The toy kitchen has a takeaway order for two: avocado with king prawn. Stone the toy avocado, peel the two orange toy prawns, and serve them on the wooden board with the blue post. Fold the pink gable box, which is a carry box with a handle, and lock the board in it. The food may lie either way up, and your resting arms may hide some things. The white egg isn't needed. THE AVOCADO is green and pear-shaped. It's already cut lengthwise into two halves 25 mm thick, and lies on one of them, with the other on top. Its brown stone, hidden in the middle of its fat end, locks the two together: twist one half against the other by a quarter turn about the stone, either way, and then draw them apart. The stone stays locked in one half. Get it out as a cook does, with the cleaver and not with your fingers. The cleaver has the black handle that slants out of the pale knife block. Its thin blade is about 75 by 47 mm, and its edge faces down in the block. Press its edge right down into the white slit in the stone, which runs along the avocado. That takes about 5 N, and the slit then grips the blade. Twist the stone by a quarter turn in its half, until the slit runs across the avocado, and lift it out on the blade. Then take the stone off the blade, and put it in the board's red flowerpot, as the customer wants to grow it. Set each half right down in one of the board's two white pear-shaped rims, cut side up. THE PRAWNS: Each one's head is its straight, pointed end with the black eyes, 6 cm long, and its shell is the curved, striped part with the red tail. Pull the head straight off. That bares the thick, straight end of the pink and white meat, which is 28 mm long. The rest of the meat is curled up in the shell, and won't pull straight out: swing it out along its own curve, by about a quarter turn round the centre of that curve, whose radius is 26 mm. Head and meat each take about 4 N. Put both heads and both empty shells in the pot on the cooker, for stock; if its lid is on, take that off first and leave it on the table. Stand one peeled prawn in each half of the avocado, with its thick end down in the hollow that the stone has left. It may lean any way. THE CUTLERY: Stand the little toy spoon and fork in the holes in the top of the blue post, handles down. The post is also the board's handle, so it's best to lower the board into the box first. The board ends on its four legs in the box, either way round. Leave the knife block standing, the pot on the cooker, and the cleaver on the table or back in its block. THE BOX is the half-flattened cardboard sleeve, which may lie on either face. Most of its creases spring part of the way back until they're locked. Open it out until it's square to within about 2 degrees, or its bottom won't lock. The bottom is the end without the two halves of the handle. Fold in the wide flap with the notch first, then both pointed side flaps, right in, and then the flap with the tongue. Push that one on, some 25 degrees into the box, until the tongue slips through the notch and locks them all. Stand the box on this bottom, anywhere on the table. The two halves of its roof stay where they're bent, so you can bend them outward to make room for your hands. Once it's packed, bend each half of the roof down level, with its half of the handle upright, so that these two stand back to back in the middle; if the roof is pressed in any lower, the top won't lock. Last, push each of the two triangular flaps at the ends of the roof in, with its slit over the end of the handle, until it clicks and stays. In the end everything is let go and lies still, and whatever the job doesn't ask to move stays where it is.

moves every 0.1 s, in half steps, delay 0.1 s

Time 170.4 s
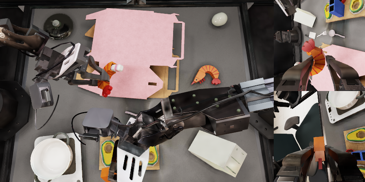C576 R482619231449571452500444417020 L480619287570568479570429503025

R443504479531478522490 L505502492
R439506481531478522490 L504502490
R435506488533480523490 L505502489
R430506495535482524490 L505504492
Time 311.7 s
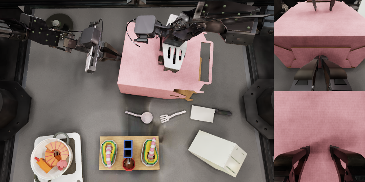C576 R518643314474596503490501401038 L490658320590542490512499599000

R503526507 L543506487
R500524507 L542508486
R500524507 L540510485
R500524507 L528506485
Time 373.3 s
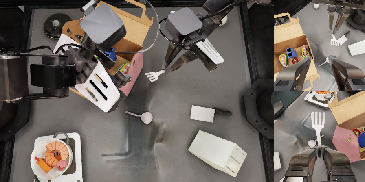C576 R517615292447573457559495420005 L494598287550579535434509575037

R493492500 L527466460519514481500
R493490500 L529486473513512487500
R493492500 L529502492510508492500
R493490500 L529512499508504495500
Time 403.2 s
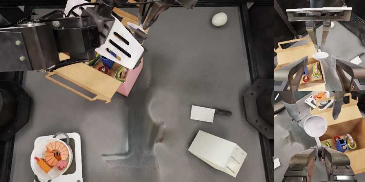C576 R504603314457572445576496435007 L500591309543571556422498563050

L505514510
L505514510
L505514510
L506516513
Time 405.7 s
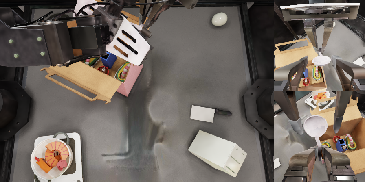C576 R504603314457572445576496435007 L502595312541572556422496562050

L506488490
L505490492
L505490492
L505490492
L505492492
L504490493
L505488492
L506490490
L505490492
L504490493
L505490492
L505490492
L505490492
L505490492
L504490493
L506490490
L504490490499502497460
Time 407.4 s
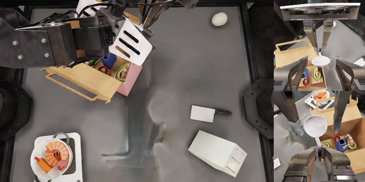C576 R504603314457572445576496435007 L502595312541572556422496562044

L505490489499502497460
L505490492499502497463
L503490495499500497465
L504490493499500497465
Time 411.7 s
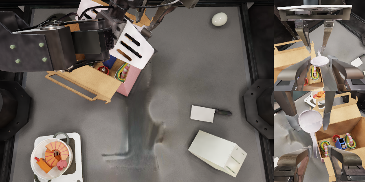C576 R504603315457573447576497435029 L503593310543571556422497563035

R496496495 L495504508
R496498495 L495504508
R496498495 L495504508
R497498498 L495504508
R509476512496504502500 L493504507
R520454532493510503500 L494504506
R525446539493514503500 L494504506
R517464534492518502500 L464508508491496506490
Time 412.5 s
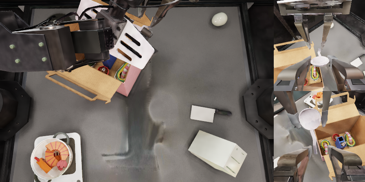C576 R508599320454571447572494431030 L503593310543572555422498563035

R509478520490520501500 L434514508485494512490
R505486515488524500500 L413518512481492516490
R506488506491516499500 L436518512485494512490
R505490508490518501500 L436526512482492514490
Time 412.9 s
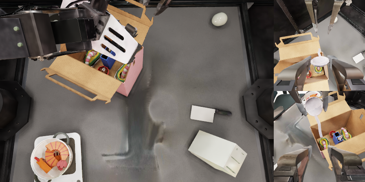C576 R508598324450569448563488423030 L492594311537579550420499560035

R504496509488524500500 L428534510477492519490
R503494511488524500500 L426536513476492520490
R504496517487528499500 L428538514470490522490
R505498519482534498500 L429544512465490523490
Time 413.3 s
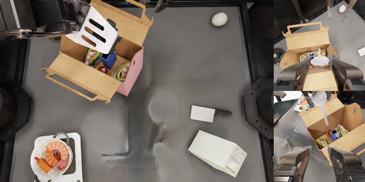C576 R508600327444567452550481415030 L481598313527588539417500556035

R504500524482538498500 L446546516461488525490
R504500524482538498500 L463546515461486525490
R502502523480538497500 L487548513459486524490
R503502521480538497500 L503550514459488524490
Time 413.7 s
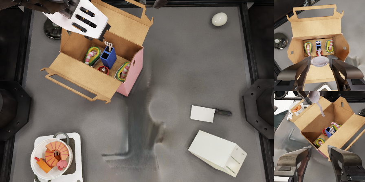C576 R509602332435564459528469409030 L476605316512597519413501549035

R503502521482538498500 L507566511466490521490
R503498521484536499500 L505582508473494516490
R500496514488526500500 L503570502484498511490
R502496515488526500500 L497572501490498508490
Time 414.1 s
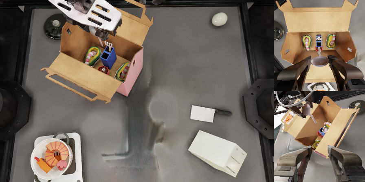C576 R509604336430563466509461409030 L477615317504600507411500546035

R503496514488526500500 L494570499494498506490
R503498514488524500500 L494566499495500504490
R503500518488528497500 L493546500495500504490
R502502523485534498500 L493530500494498506490
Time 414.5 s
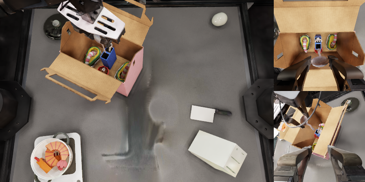C576 R509605340426562473492453412030 L478622317504600506411501546035

R502498515491524499500 L493520500497498505490
R504498517491522499500 L493518500497498505490
R505498515491522499500 L491516499497498505490
R503498514491524499500 L492516497497498505490
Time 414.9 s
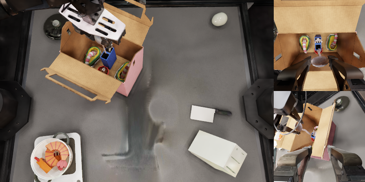C576 R509607343424562480479448417030 L478623317504600506411500546035

R504494509496516500500 L491516499497498505490
R504496509494514501500 L492516497495500504490
R503498511493518500500 L493514500495500504490
R503498514491522499500 L493516500497498505490
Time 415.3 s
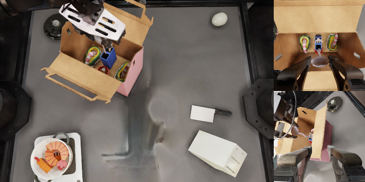C576 R510608345423562485470444423030 L477623317504600506411501546035

R503498511492518497500 L493514500
R501494506497510501500 L493516500497500505490
R500492500 L494514499497500505490
R501490498 L492516497497500505490
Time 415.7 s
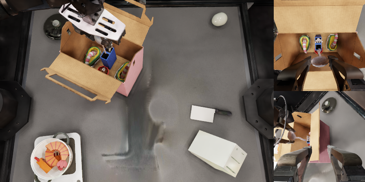C576 R510608347423563488465443426030 L477623317504600506411500546035

R501488498 L494514499497500505490
R501492498 L493514500497500505490
R500490500 L493512500
R499488497 L494514499495500504490
R500490500 L493514500495498504490
R501490498 L493514500
R501490498 L493514500
R499490497 L494514499
R500490500 L493514500
R501490498 L493514500
R499490497 L493514500
R501490498 L493514500
R501490498 L493512500
R501488498 L496508500
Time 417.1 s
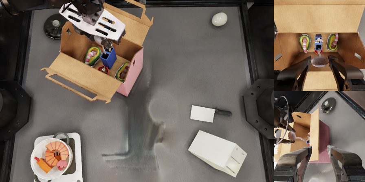C576 R510608347423563488465443426030 L477624318503600505411500545035

R499490497 L497506498
R501490498 L497506498
R501490498 L497506498
R499490497 L496506500
R499490497 L497506498
R499490497 L497506498
R501490498 L497506498
R501490498 L497506498
R499490497 L496506500
R501490498 L498506499
R500488500 L498506496
R501490498 L497506498
R501490498 L497506498
R499488497 L497506498
R499490497 L496514500499502502490
R501490498 L496522500
R499488497 L494538501
R501490498 L496546502
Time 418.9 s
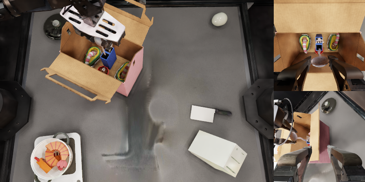C576 R510608347423563488465443426030 L477627318503600505411500545035

R499494497 L496536502
R499494497 L497534501
R500494500 L497534498
R499494497 L496536500
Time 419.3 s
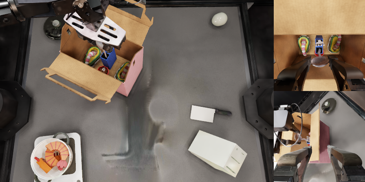C576 R510608347423563488465443426030 L477632318503600505411500546035

R499494497 L496524500
R499494497 L496522500
R498492499 L496522500
R499494497 L497522501
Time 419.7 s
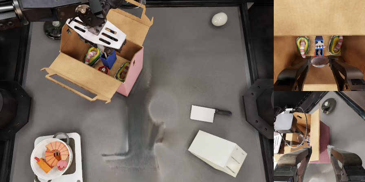C576 R510608346423563488465443426030 L477636318503600505411500546035

R500494500 L496522500
R500494500 L497524498
L497520498
L494514499
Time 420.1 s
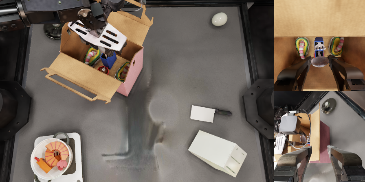C576 R510608346423563488465443426030 L477638318503600505411500546035

R501496498 L496508500
R500496500 L496506500
L497506498
L496506500
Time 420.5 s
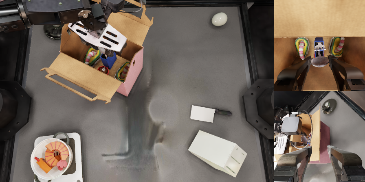C576 R510607346422562489465443426030 L476639318502600505411500546035

L496506500
L496506500
L496506500
L496506500
L497506498
L496506500
L497506498
L497506498
L497506498
L498506496
L498504499
R474508508497500501511 L498504499502500501514
R445516513497498501511 L498504499502500501514
R427522519496498502506 L498504499499500502512
R439538495
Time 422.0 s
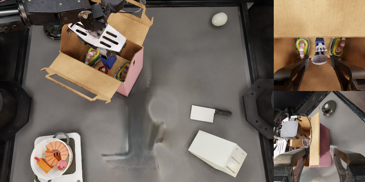C576 R503609349422561488465441427040 L476639318502600505411499546047

R457552478498498499500
R473552471 L503472495501500498500
R479552473 L506440494502502497500
R487536480 L510440495501502494500
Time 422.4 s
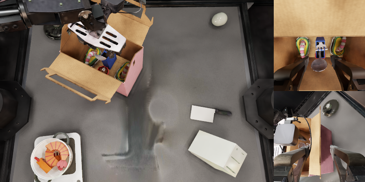C576 R499615346422561488465441427040 L476637318501600505411499546047

R489534484 L509426496503502492500
R489536479 L508416495503502495500
R490532482 L506428494
R492524486 L500426488506510494500
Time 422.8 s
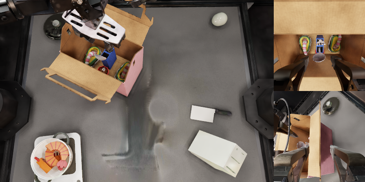C576 R497619343422561488465441427040 L476626318502600505411499545047

R495518492 L496416483510518492500
R495516492 L497422482510520492500
R496512495 L490434478514526490500
R494514494 L484444473516534489500
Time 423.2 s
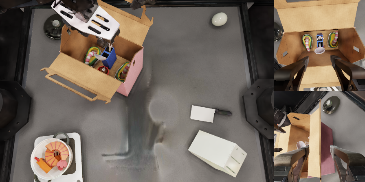C576 R497619343422561488465441428040 L474615316507599511417500556047

R496514495 L479448466519540488500
R495514492 L480454464521542489500
R494512494 L480460464521542489500
R495514492 L479464466521542489500
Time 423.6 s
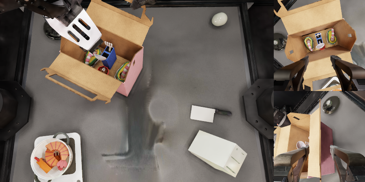C576 R497619343422561488465441428040 L470607310517597520433497574047

R495514492 L480472468521542489500
R496510495 L480476468521542489500
R495514492 L481482467521542489500
R496514495 L481484467521542489500
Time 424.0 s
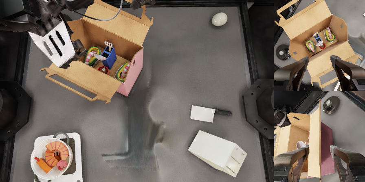C576 R497619343422561488465441428040 L466602305529592526453490588047

R494512494 L482488465521544489500
R497514493 L482492468521542489500
R496512495 L483494466519542488500
R494512494 L483500466521542489500
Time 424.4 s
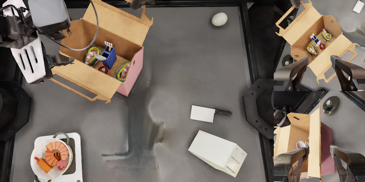C576 R497619343422561488465441428040 L462600300541587528472483594047

R495514492 L483502466521542489500
R494510494 L483506466521542489500
R496514495 L483508466520542491500
R495514492 L484510464520542491500
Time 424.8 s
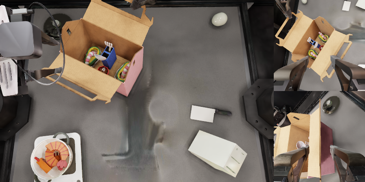C576 R497619343422561488465441428040 L458600294554580527494472596047

R496512495 L484520464520542491500
R495514492 L484522464520542491500
R496514495 L484530464519542493500
R495512492 L485534463519542493500
